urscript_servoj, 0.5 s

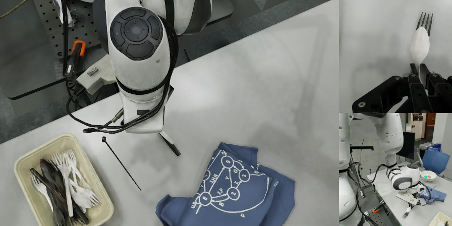R joints 7 17 -6 -156 13 174 -34, 382 -20 79, 0 -1 -100, -38 92 -1, 11. Camera 628 -82 808, -31 14 -94, 41 91 0
servoj([0.1145, 0.2991, -0.1068, -2.7309, 0.2313, 3.0348, -0.5986])
rq_move(222)

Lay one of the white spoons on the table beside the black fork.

servoj([0.1927, 0.3958, -0.0105, -2.7403, 0.3070, 3.1354, -0.4830])
rq_move(255)
